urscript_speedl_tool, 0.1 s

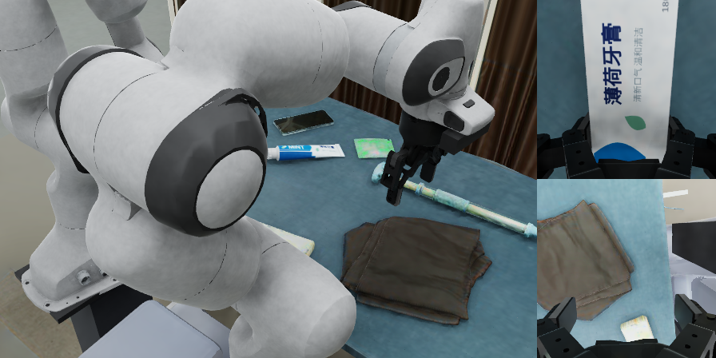R 229 623 739, -4 100 -1, -73 -4 -69, 85. L -173 862 1098, -9 99 8, 27 10 -96, 55. Camera 922, 0 63 78, 100 0 0

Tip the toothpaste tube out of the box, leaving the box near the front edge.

speedl(in_tool([0.000, 0.000, 0.000, 0.00, 0.00, 0.00]), a=5) # right
rq_move(0) # right
speedl(in_tool([0.000, 0.006, 0.024, 0.00, 0.00, 0.00]), a=5) # left
rq_move(91) # left
